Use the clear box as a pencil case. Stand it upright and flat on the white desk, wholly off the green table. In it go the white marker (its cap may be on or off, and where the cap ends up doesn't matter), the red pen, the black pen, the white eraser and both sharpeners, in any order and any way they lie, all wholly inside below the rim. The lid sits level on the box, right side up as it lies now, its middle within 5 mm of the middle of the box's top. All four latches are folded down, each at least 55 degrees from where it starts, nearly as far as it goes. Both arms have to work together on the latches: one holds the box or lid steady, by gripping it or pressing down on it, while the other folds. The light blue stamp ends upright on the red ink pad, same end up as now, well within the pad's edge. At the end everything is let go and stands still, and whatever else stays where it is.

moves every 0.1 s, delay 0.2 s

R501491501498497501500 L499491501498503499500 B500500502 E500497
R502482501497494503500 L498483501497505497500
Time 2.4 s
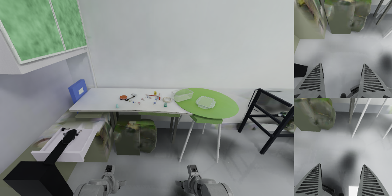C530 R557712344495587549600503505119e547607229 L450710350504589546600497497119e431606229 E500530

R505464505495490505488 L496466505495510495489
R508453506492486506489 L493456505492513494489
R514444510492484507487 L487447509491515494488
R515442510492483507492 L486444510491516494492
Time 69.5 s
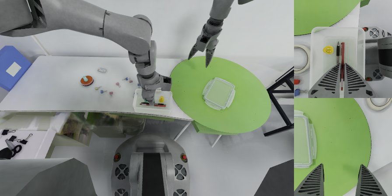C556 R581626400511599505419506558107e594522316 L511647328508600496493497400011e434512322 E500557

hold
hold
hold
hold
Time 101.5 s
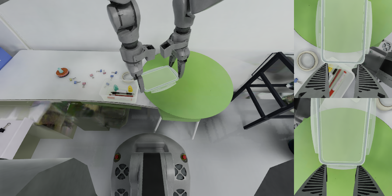C557 R545630373511599499457506590088e589514315 L495632347503600498544497410086e430502313 E500557

R467500482500510500490 L461498501500510500490e480480483
R469500485501510499490 L464492505500510499490
R468499484501510499490 L464494503500509499490
R466499484501510499490 L463496503500509499490
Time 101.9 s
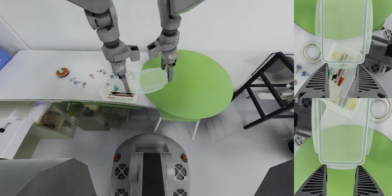C557 R531629365511599497470507595088e581515317 L478631347503600497530496405086e419498306 E500557

R467499484500510500490 L464496503500510499490
R467500484500510500490 L465495503501510500490
R466500484501509499490 L466495503501509500490
R466500483500509499490 L466496502500509499490
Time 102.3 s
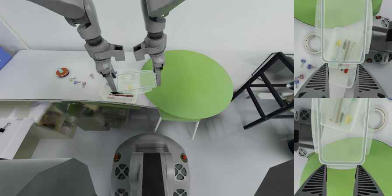C557 R516628358510599495484506599088e569518319 L462631347502600496517496401086e411495300 E500557

R465500483500510500490 L465497503500510499490
R464500484501510500490 L466497504500510499490
R470500486500508500490 L472497502500508499490e483506485
R474500488500506500490e471502493 L476498500500506500490e486507487
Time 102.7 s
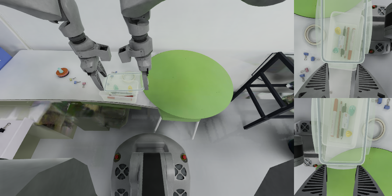C557 R502627351510599494498506600088e557522318 L446630348502600496502496400085e404494293 E500557

R486500493500504500490e483497495 L487500499500503500490
R495498499 L497500500
R498499501
hold
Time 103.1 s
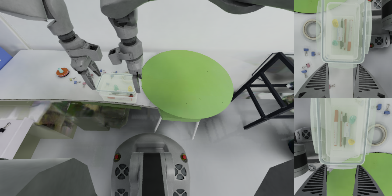C557 R494627347509599493506506600088e548524317 L438629348502600496495496400085e400496289 E500557

hold
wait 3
R499508500 L500510500
R500517501 L500519501
R499522500 L500523500
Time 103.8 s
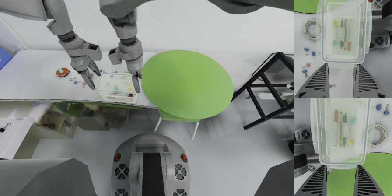C557 R494628347510599493506506600088e547525316 L438629348502600496495496400085e400496290 E500557

R499522499e495507498 L501523499
R499517499e495500498 L501517499
R498508501 L499512499
R498502501 L499506500
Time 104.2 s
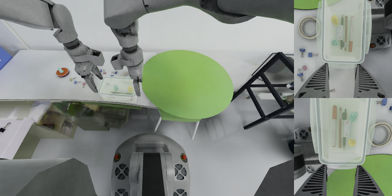C557 R494636347510599493506506600088e547528316 L439637348502600496495496400085e401499293 E500557

L500503500
hold
hold
R499500500500501500515 L500501499500501500518
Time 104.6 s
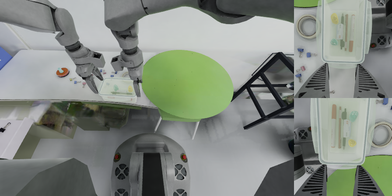C557 R494637348509599493506506600088e546528316 L438639348502600496495496400085e401500293 E500557

R499500500500501500515 L500501499500501500518
R499500500500500500513 L499501499500501500514
L498501499
L498501500
